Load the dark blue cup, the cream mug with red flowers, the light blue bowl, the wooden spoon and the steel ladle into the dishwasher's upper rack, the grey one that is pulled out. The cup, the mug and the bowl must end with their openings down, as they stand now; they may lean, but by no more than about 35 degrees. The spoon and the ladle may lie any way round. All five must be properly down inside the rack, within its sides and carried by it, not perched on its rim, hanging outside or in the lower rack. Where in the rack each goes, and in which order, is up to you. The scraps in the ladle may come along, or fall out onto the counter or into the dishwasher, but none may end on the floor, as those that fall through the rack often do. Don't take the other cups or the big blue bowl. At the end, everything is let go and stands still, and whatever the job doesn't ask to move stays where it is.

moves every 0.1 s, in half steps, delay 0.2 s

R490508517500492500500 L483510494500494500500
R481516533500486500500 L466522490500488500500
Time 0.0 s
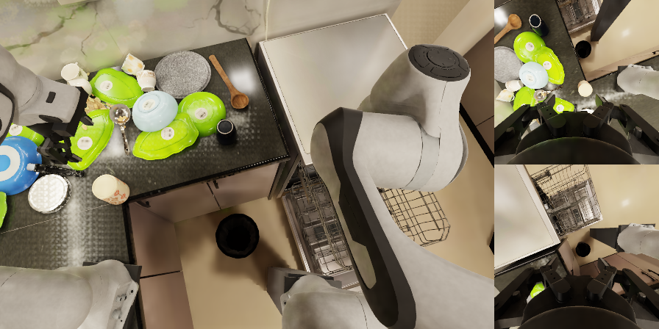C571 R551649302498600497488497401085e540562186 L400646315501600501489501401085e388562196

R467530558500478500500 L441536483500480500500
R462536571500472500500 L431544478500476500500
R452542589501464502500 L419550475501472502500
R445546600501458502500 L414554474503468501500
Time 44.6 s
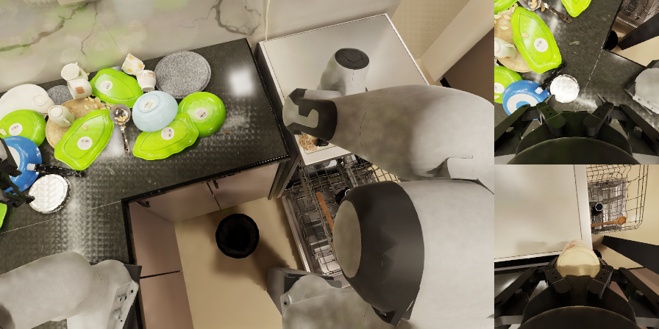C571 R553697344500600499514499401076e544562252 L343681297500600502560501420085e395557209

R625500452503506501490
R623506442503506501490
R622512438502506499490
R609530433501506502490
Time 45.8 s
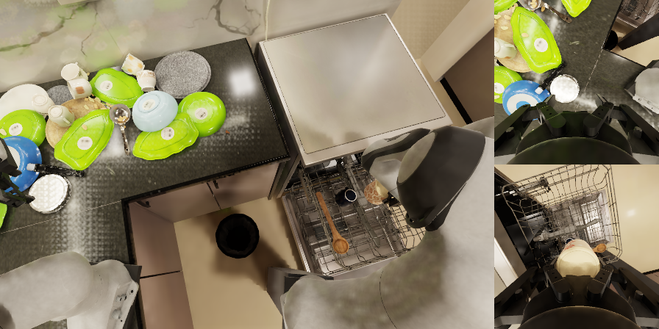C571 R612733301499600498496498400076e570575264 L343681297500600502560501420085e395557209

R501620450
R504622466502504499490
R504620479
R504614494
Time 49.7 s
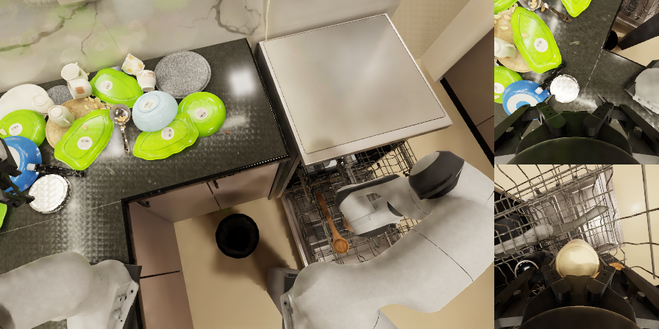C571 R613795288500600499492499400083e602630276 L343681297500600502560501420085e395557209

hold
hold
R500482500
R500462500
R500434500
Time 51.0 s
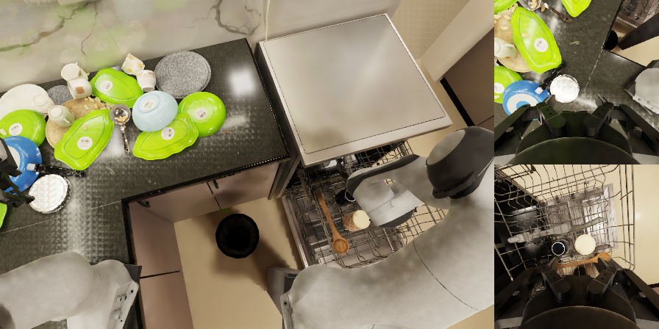C571 R612756298500600501508501400085e588593272 L343681297500600502560501420085e395557209

R488382565500462500500
R467386574501462502500
R456394572503460501500
R434412572504458500500
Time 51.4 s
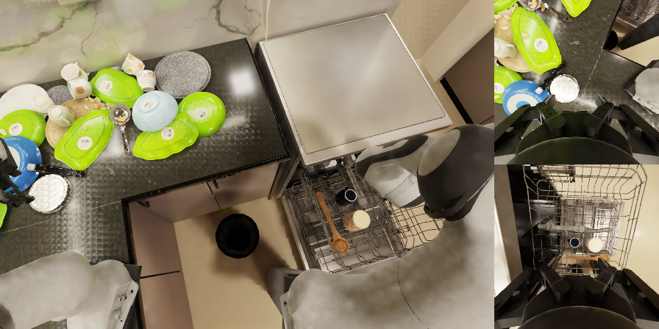C571 R610731312499600503535503406085e573575264 L343681297500600502560501420085e395557209

R414426571504458499500
R391450567502460499500
R385462563502462499500
R381478557503464501500
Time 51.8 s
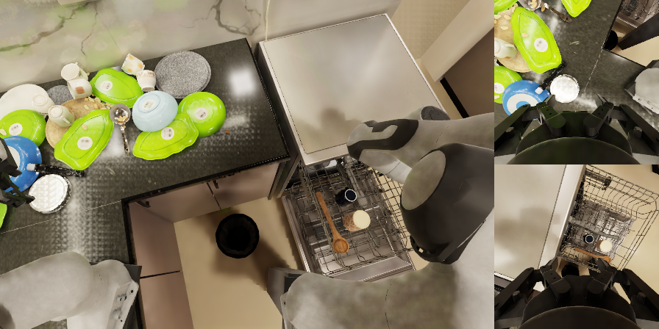C571 R591712329499600506565505424085e561566256 L343681297500600502560501420085e395557209

R381484557504464500500
R376488552504466499500
R375488553504466499500
R372488552504466499500
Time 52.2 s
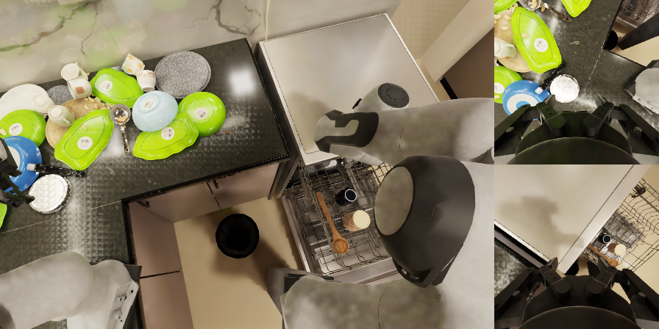C571 R565708341497600507583507444085e553564257 L343681297500600502560501420085e395557209

R374488551504466499500
R374490546503466497500
R371490543503468497500
R370490542504468499500
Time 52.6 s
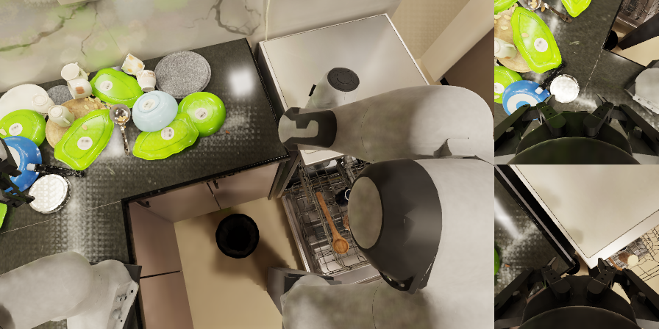C571 R541706349497600509593506465085e548565259 L343681297500600502560501420085e395557209

R370490542504466499500
R369490538503466497500
R368492536505466496500
R365490535505466496500
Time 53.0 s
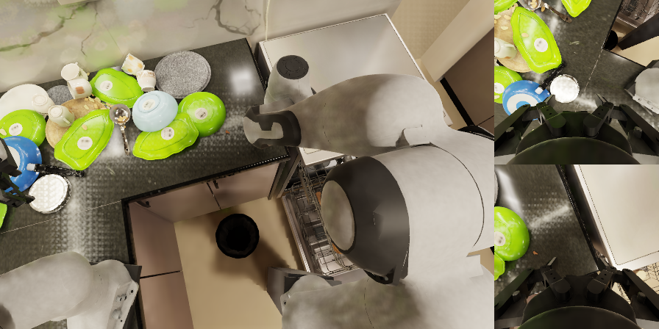C571 R510703358496599511600505493085e540569265 L343681297500600502560501420085e395557209

R367492534503466497500
R368490536503466497500
R366490537505464496500
R367490534505464496500
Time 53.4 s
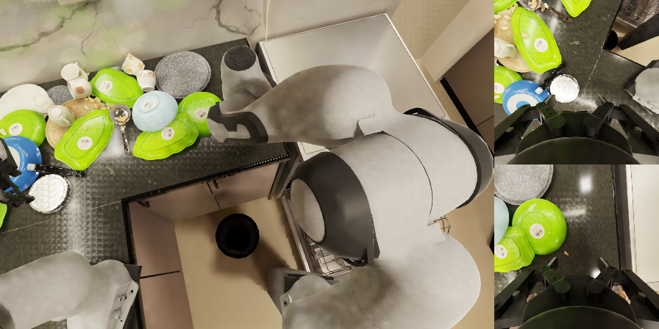C571 R485701363496599513599502516085e533573270 L343681297500600502560501420085e395557209

R365490535503466497500
R366490537503466497500
R366492537503466497500
R365494533503468497500
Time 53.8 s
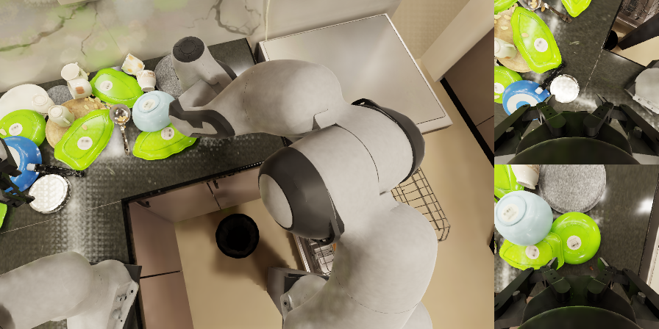C571 R456698369494599516591499541085e524582277 L343681297500600502560501420085e395557209

R365496535503470497500
R380506533502480499500
R392516531502488499500
R414522528500492500500
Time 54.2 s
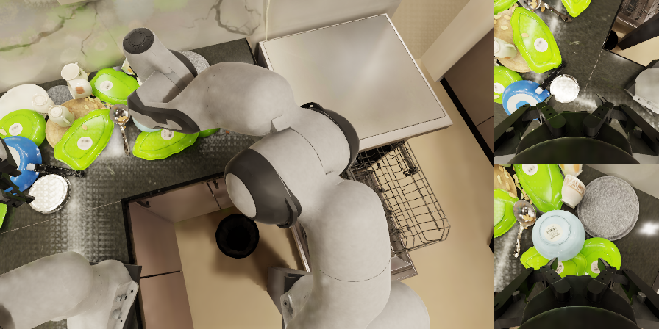C571 R425697375493598517579495561085e510599284 L343681297500600502560501420085e395557209

R428520525
R449514518
R463510515
R481506507
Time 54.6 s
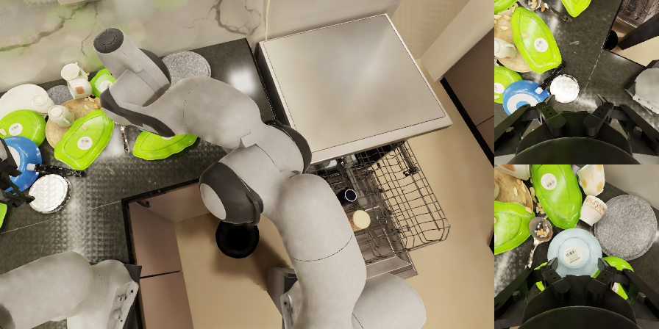C571 R411702379493598517577495564085e500614286 L343681297500600502560501420085e395557209

R495502504
hold
hold
hold
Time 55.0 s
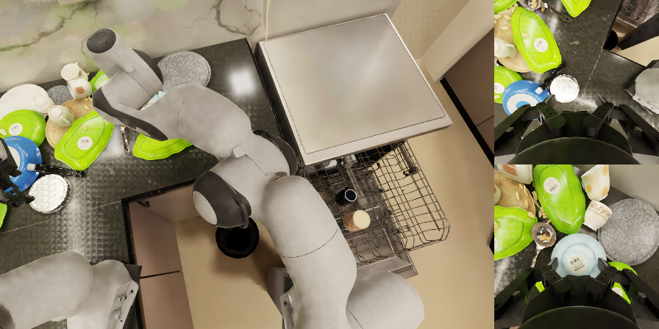C571 R408703380493598517577495564085e496622285 L343681297500600502560501420085e395557209

hold
hold
hold
hold
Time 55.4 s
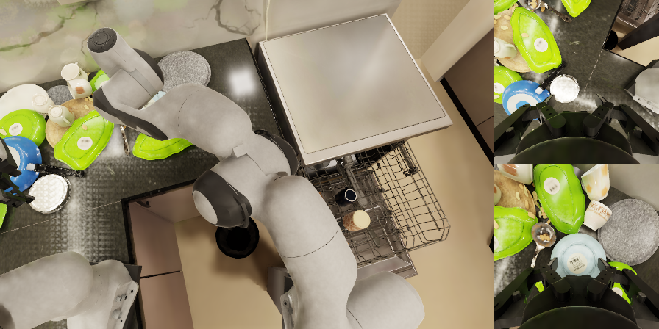C571 R408703380492598517577495564085e496622285 L343681297500600502560501420085e395557209

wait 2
R499504503
R499510507503500501500
R497512508
R497514508
R499512507
R499510507
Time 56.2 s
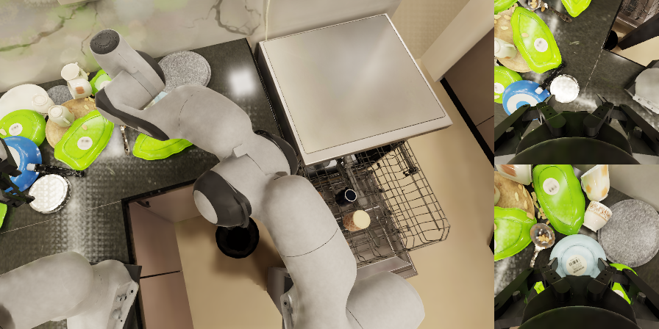C571 R408705381491598517577495564085e496623285 L343681297500600502560501420085e395557209

R500510504
R499508503
R499508503
R499510503
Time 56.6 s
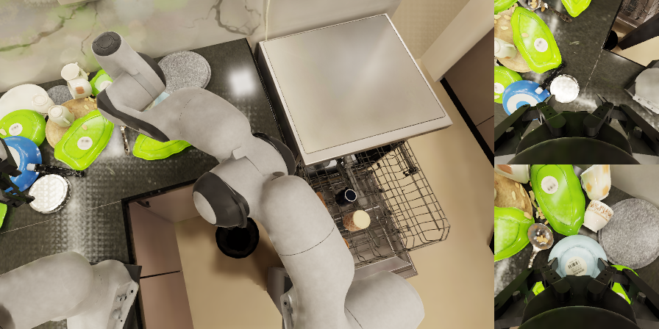C571 R408706381491598517577495564085e495625285 L343681297500600502560501420085e395557209

R499510503
R499510503
R500500500
hold
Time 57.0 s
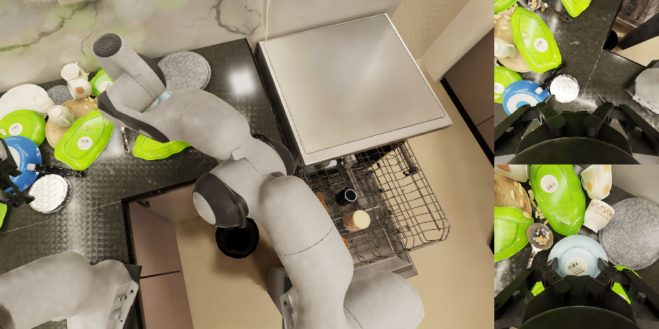C571 R407707382491598518577495564085e495627285 L343681297500600502560501420085e395557209

hold
hold
hold
R501502502500500500485
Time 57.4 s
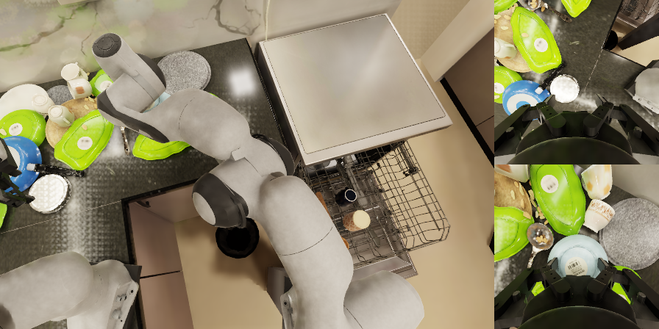C571 R407707381491598518576495564085e495626285 L343681297500600502560501420085e395557209

R501502502500500500485
R500504500500500500487
R500504500500500500487
R500504500500500500487
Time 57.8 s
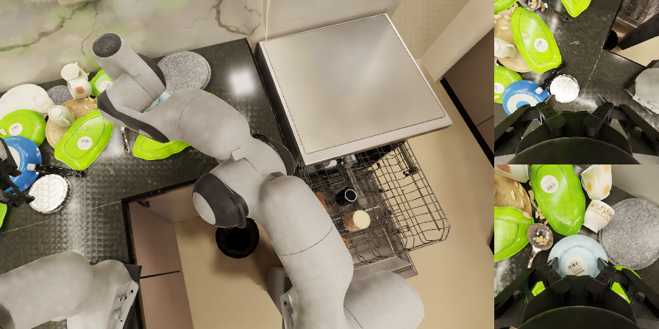C571 R407707382491598518576495564083e495625285 L343681297500600502560501420085e395557209

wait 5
R502484499
R504464499
R506434498
R505416496
R512404493
R522400491498502501490
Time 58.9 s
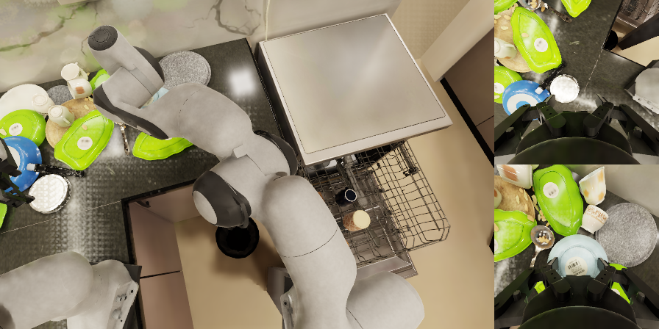C571 R408699382492598518577494564083e497620285 L343681297500600502560501420085e395557209

R566420482498510501490
R602444474498518501490
R633490466500522500490
R637510464501524502490
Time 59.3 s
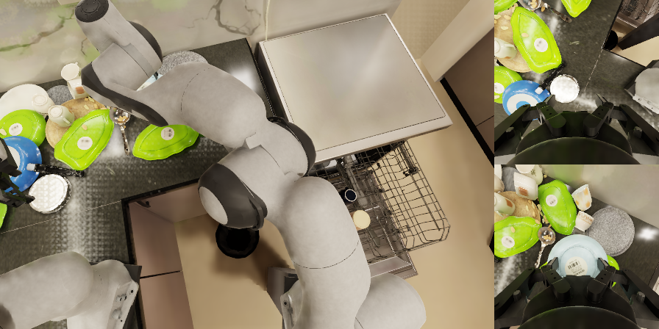C571 R420681380494598518581494558083e505601282 L343681297500600502560501420085e395557209

R631520460500524500490
R631518462500524500490
R635512465502524499490
R635512467503524501490
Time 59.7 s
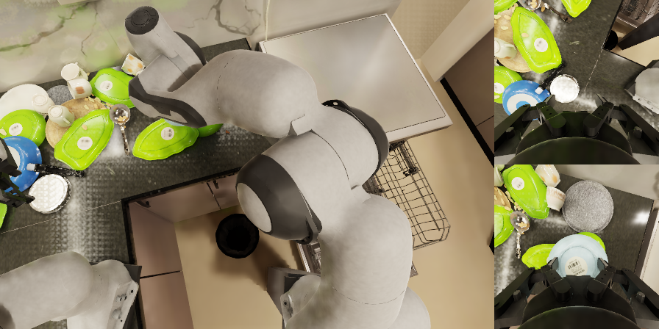C571 R445684374498598518589494544083e519583276 L343681297500600502560501420085e395557209

R633514466501524502490
R631514467500524500490
R631514467500526500490
R631514467502526499490
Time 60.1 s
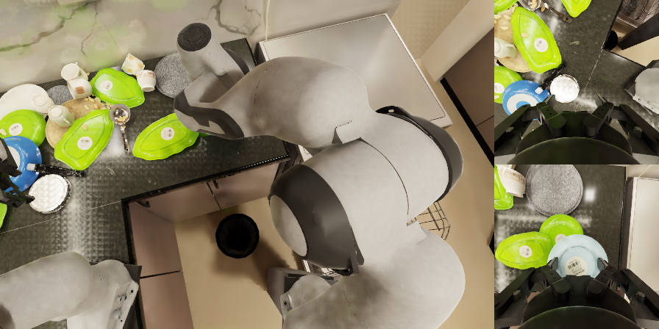C571 R474688368502598519596493527083e529572267 L343681297500600502560501420085e395557209

R631514467502524499490
R634512468502524499490
R630512465502524499490
R631512462502524499490
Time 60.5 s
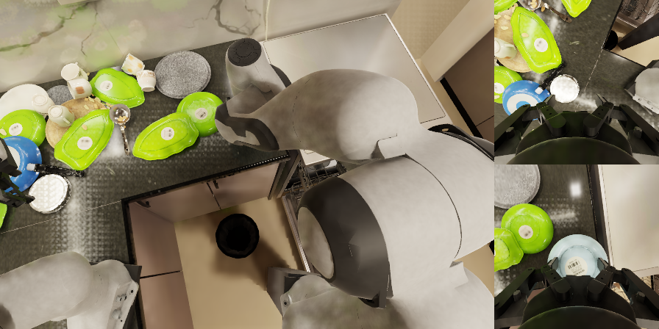C571 R506692360507598518599492506083e537565259 L343681297500600502560501420085e395557209

R630512458502524499490
R631510460504524499490
R629508457504524499490
R628506453504524499490
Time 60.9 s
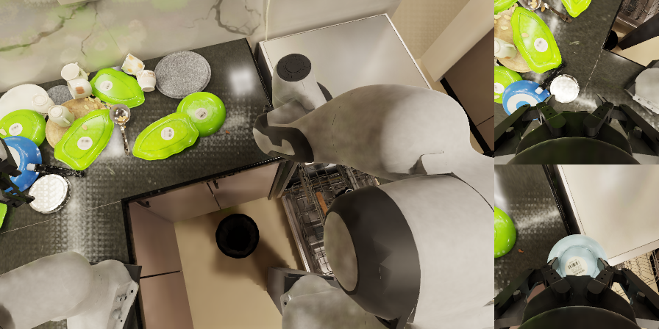C571 R531695353511598517599491490083e542562253 L343681297500600502560501420085e395557209

R626504449504522499490
R626504449506522498490
R627504447506524498490
R627504445506524498490
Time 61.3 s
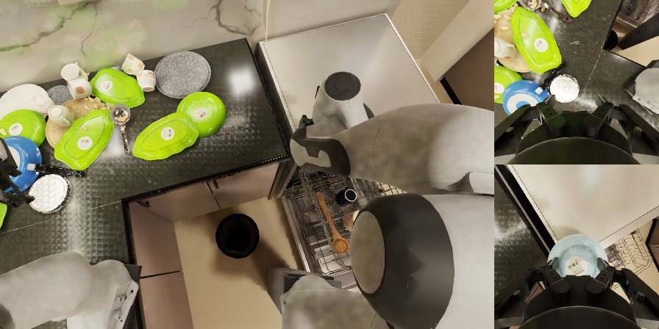C571 R562697342515598516595490469083e548560247 L343681297500600502560501420085e395557209

R624502444506524498490
R623502442506524498490
R622506440506524498490
R623508442506524498490
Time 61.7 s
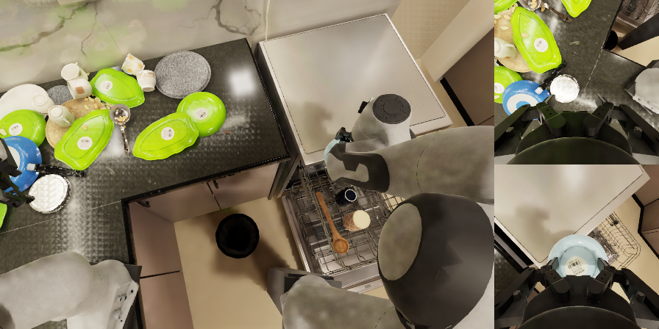C571 R586699331519597516588490454083e552559244 L343681297500600502560501420085e395557209

R619522443506524498490
R620536445506524498490
R617552448507524497490
R614558452507524497490
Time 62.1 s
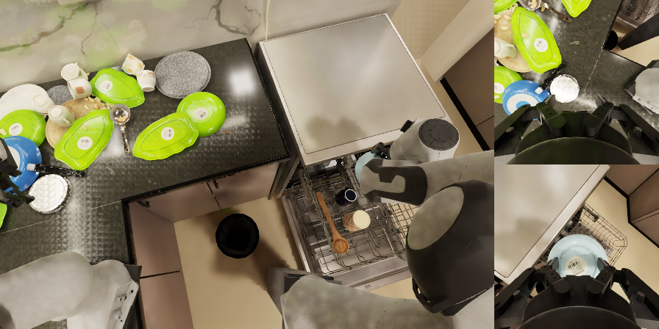C571 R615703316524596515576491436083e561562246 L343681297500600502560501420085e395557209

R605572456507524497490
R602580459507524497490
R595594462509524496490
R589600464509524496490
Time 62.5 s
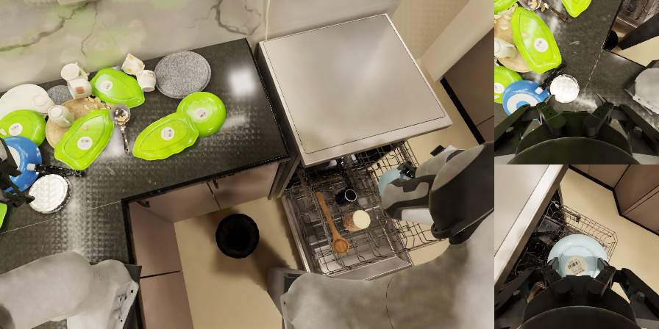C571 R637718305528595514563493422083e574572257 L343681297500600502560501420085e395557209

R585604466509524496490
R584604468507524497490
R579606472507522497490
R572610475507520497490
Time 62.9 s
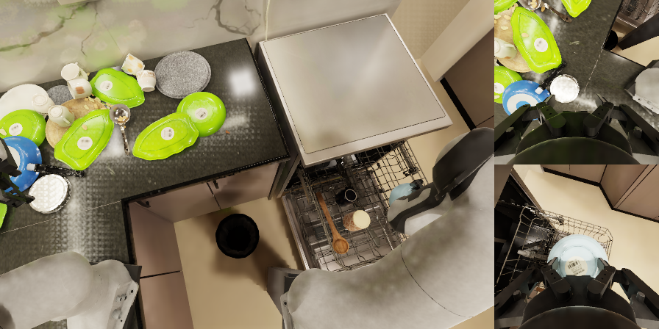C571 R652737297532594514549496413083e588589268 L343681297500600502560501420085e395557209

R556612484507514497490
R543614489506510498490
R530602499504506499490
R520592503502504499490
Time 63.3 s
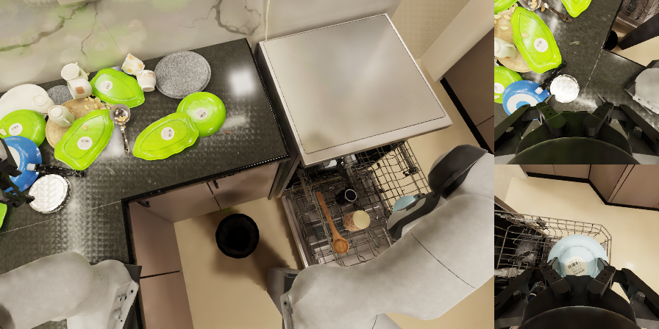C571 R666764290535593513537499407083e601614272 L343681297500600502560501420085e395557209

R511572506
R507562506
R504544505
R507534506
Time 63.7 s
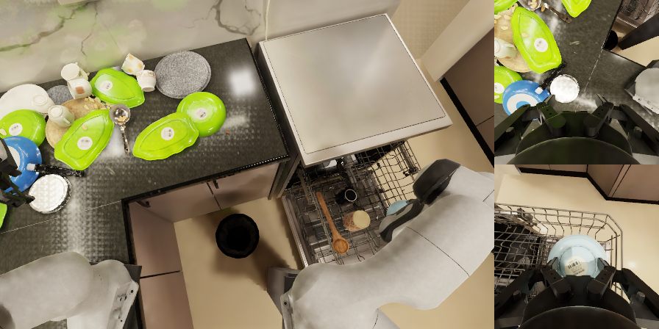C571 R667781289535593513535500406083e605631273 L343681297500600502560501420085e395557209

R506514504
R506502504
R503496503
R501496504
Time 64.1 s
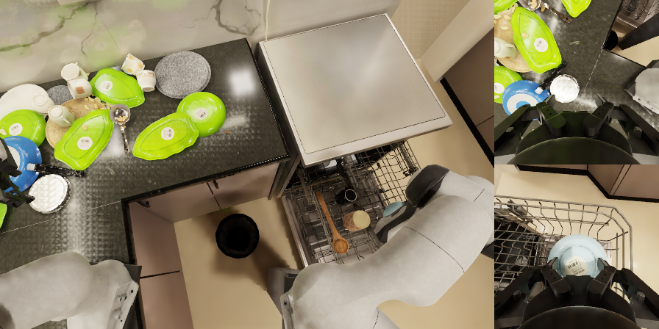C571 R668786289535593513535500406083e606637273 L343681297500600502560501420085e395557209

R501496504
R501496504
hold
hold
hold
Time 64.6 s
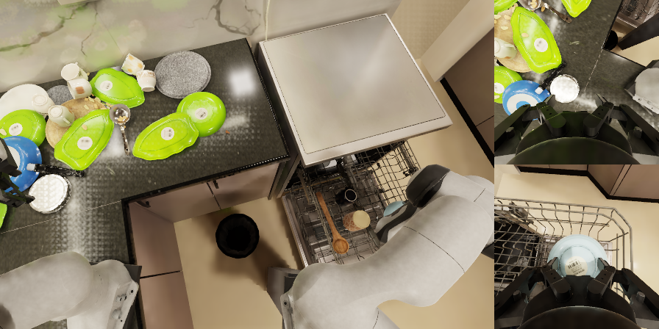C571 R668785290536593513535500406083e606637273 L343681297500600502560501420085e395557209

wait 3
R500506500
R500510500
R500514500
R503516501
R503516501
R503514501
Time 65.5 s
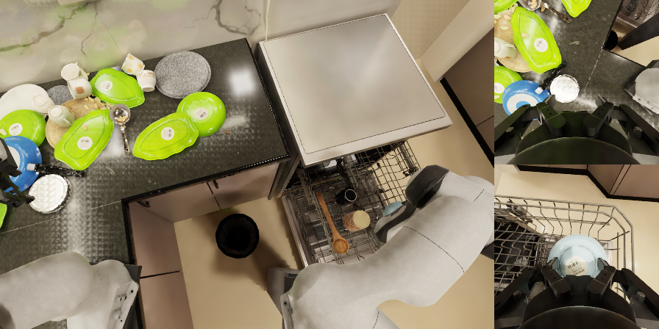C571 R668787290535593513535500406083e606638273 L343681297500600502560501420085e395557209

R503514501
R503514501
R501518502
R498520501
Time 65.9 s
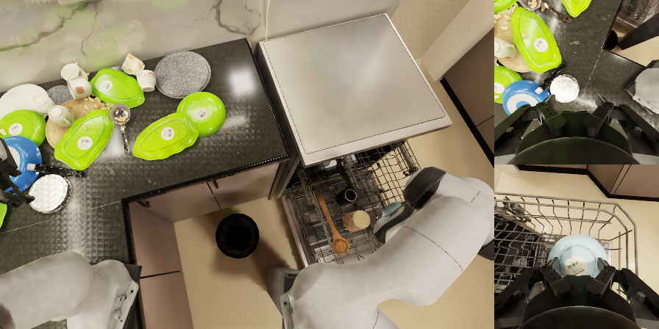C571 R668789290535593513535500406083e606640273 L343681297500600502560501420085e395557209

R500500500
R500500500
hold
hold
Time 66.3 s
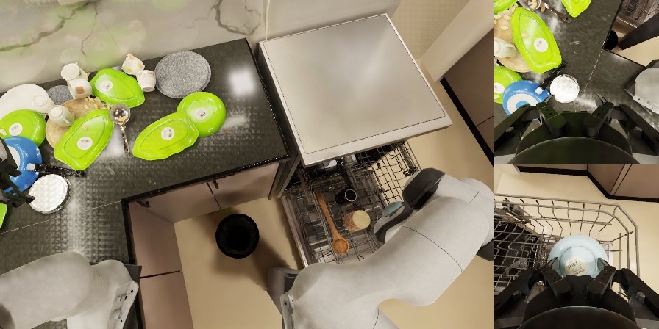C571 R669789290536592513535500406083e606641272 L343681297500600502560501420085e395557209

R500502500502500499514
hold
hold
hold
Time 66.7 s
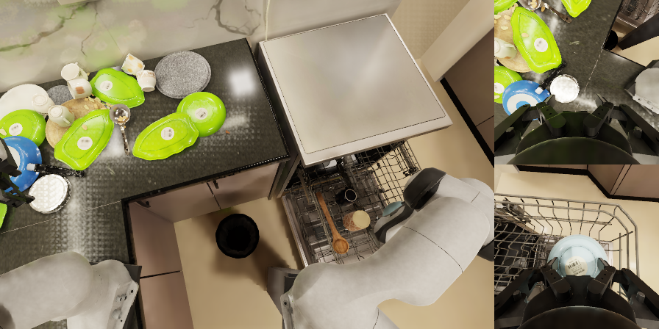C571 R669789290536592513535500406084e606640272 L343681297500600502560501420085e395557209

hold
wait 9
R492482497
R485464495
R481436490
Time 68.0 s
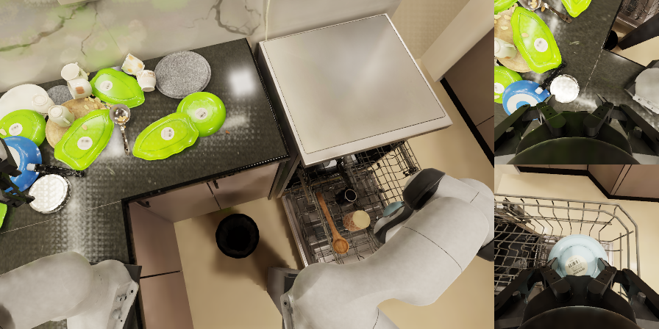C571 R669789290536592514535501406085e606640272 L343681297500600502560501420085e395557209

R485420491
R477406501496496501495
R464398508496494501495
R439390525495488504486
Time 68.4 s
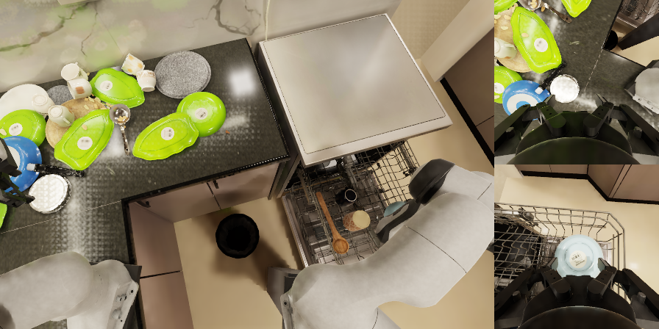C571 R666777290536592514536501407084e603628274 L343681297500600502560501420085e395557209

R425386534493484505490
R420386537492482507482
R424386535493482505489
R422390536493482505482
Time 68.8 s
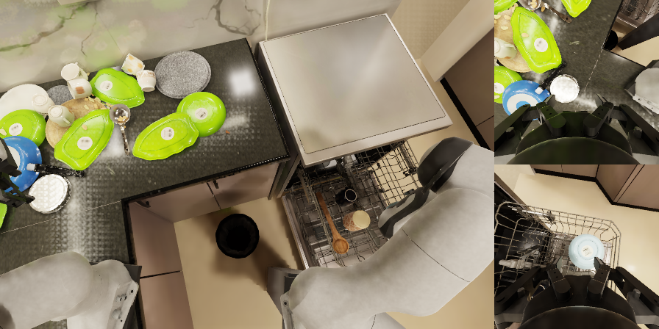C571 R654755297532593515545499410068e594605275 L343681297500600502560501420085e395557209

R419392535493482505490
R411400540493482505484
R405406543493482505492
R395424544494482507488
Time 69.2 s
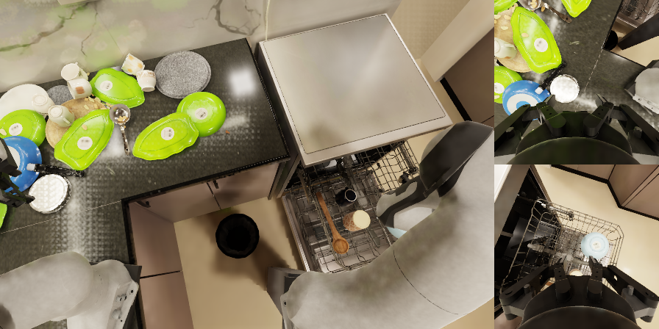C571 R636729307527595516558497418046e578581267 L343681297500600502560501420085e395557209

R390432549494480507494
R386442550495480504493
R382452550495480504500
R375468553496482506500
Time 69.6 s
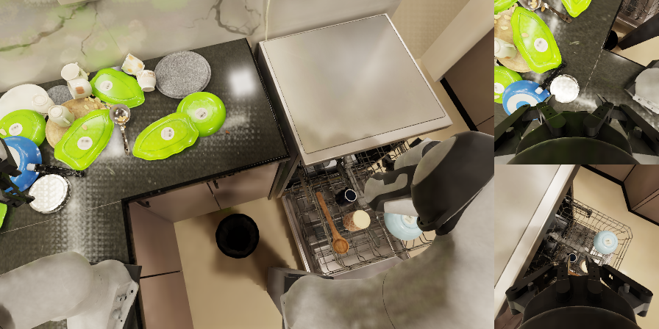C571 R616716317522596516568497426034e566568258 L343681297500600502560501420085e395557209

R379476553496482506500
R379484553496482506500
R373488555497482503500
R375488553497482503500
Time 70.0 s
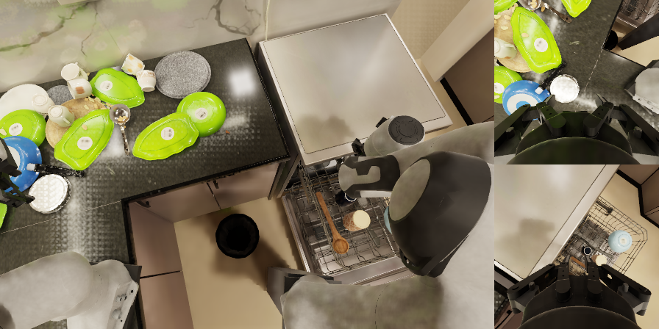C571 R590710329516597517578498437031e557564254 L343681297500600502560501420085e395557209

R376488552497482503500
R376488546496482506500
R375488544498482505500
R370492537498482505500
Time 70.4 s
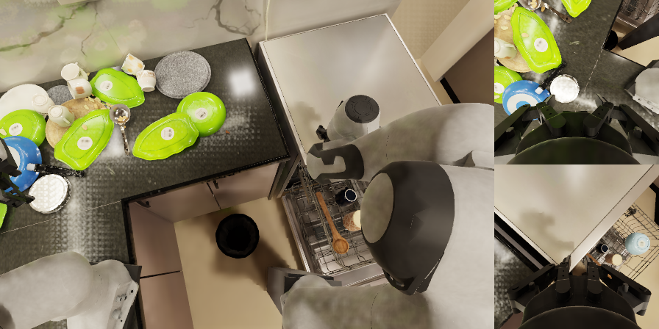C571 R563708341511598517586500448031e550563255 L343681297500600502560501420085e395557209

R372494534497482503500
R367494530497480503500
R369492527500480504500
R367494519500482504500
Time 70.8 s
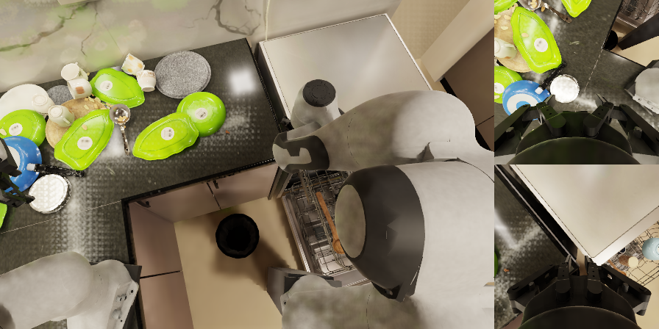C571 R535706349505598518592502461031e544565258 L343681297500600502560501420085e395557209

R369494516499482503500
R364494511499482503500
R366494509500482504500
R370496503501482504500
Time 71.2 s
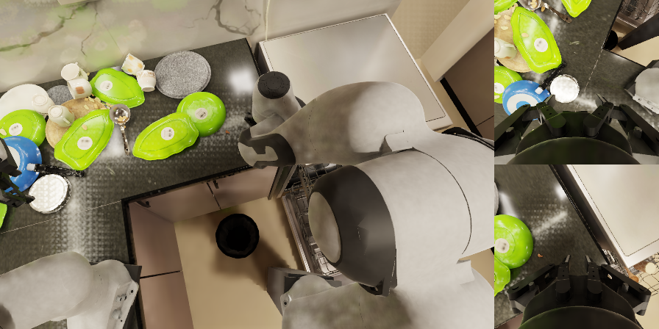C571 R506705353500598518596505474031e538567262 L343681297500600502560501420085e395557209

R369496506501482502500
R366496504501480502500
R364494505499480503500
R369496506501482504500
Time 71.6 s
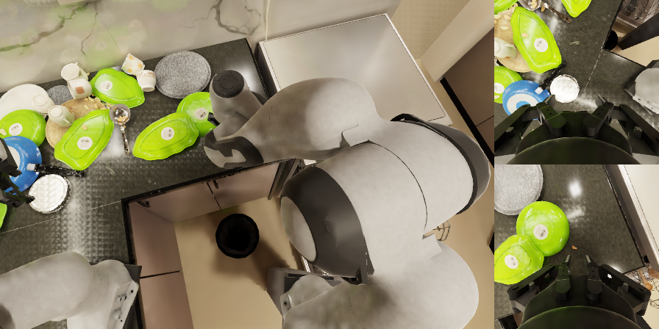C571 R477704354494598519599508488031e530571267 L343681297500600502560501420085e395557209

R367496506501482502500
R364496505501482502500
R365494507501482502500
R367494508501480504500
